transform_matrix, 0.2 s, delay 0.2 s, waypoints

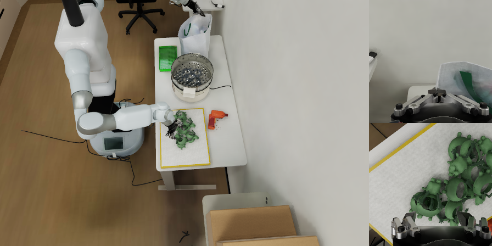R 478 -435 132, 26 -1 -96, 58 80 15, 75. L 730 433 301, 73 1 -68, -1 -100 -3, 3. Camera 469 -1011 1415, 4 45 -89, 100 -8 0
right matrix: -0.769 0.583 0.262 0.478 0.602 0.798 -0.012 -0.435 -0.217 0.149 -0.965 0.132; gripper: 0.075
left matrix: 0.685 -0.015 0.729 0.730 -0.035 -0.999 0.013 0.433 0.728 -0.035 -0.685 0.301; gripper: 0.003

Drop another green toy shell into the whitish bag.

right matrix: -0.764 0.593 0.256 0.474 0.609 0.793 -0.018 -0.442 -0.214 0.142 -0.966 0.127; gripper: 0.074
left matrix: 0.689 -0.011 0.724 0.730 -0.033 -0.999 0.016 0.433 0.724 -0.035 -0.689 0.301; gripper: 0.000
